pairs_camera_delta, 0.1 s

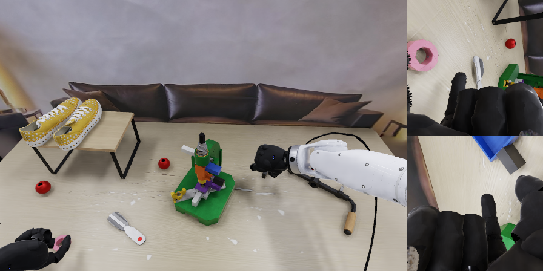R 214 114 772, 10 53 84, 75 51 -41, 30, tips -45 -126 196, -24 -161 196, -42 -128 96, -29 -131 86, -8 -124 83. L -418 281 601, -14 16 98, 97 -16 16, 60, tips -36 113 205, -22 184 193, -28 134 93, -16 135 89, 2 128 78. Camera 686, -1 -73 -69

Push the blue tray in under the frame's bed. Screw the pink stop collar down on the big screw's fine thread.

R: position x=+5 y=-1 z=+3 rotation rx=+0.5 ry=+0.7 rz=-2.8 grip=+3 thumb thumb_x=+0 thumb_y=+0 thumb_z=+0 index index_x=+0 index_y=+0 index_z=+0 ring ring_x=+0 ring_y=+0 ring_z=+0 | L: position x=+0 y=+0 z=+0 grip=+3 thumb thumb_x=+1 thumb_y=+0 thumb_z=+0 index index_x=+0 index_y=+0 index_z=+0 middle middle_x=+0 middle_y=+0 middle_z=+0 ring ring_x=+0 ring_y=+0 ring_z=+0
